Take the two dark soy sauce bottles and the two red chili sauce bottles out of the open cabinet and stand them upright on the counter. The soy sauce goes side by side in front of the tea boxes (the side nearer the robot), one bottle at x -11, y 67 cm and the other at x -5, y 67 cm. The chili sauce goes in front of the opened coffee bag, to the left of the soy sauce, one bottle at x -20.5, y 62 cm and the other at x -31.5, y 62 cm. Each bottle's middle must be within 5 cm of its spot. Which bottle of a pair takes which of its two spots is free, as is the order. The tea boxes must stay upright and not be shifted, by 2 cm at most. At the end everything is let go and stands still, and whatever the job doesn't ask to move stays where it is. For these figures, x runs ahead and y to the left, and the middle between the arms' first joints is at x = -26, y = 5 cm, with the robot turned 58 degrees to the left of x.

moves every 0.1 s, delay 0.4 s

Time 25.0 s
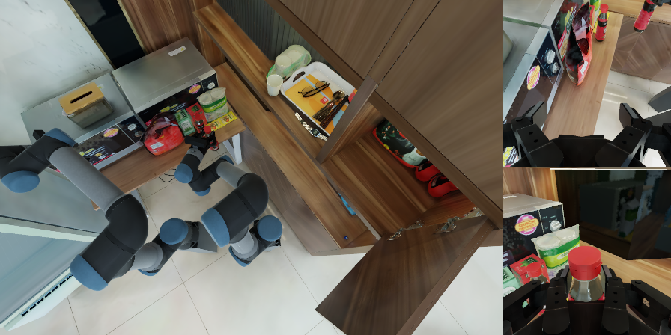C569 R441756403520534592598500478034 L325721358541579545574500432085

R450537551500484500490
R470536542500490500490
R484534531499495500490
R497527514
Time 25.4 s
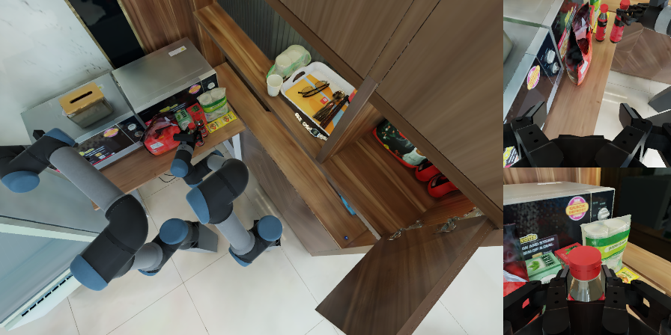C569 R420767416503534594600500497034 L325721358541579545574500432085

R499519508
R500509502
R500505501
hold
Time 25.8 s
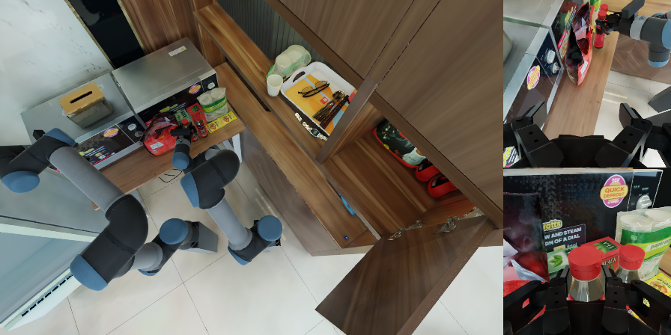C569 R409781430491535593600500509034 L325721358541579545574500432085

hold
hold
hold
R500501501500500500522
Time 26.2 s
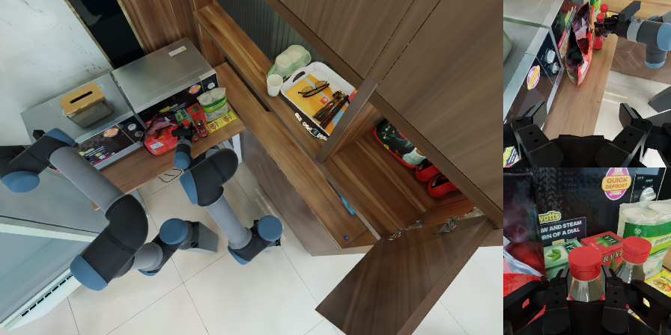C569 R409783430491535593600500509034 L325721358541579545574500432085

R500500500500500500522
R500500500500500500522
R500500500500500500516
hold
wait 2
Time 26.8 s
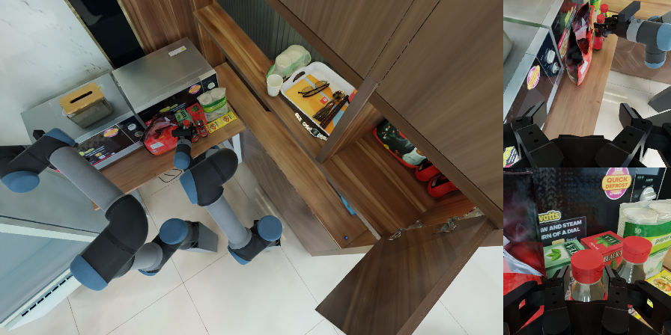C569 R409783430491535593600500509046 L325721358541579545574500432085

R500497491
R501494482
R507487467500501500500
R513481458500502500500
R534473455498508500500
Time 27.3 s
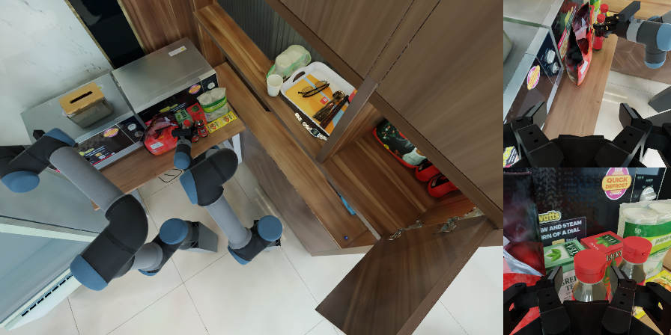C569 R409783430491535593600500509056 L325721358541579545574500432085

R551469459497513500500
R566467462496517501500
R568467463497517501500
R571467463497517501500
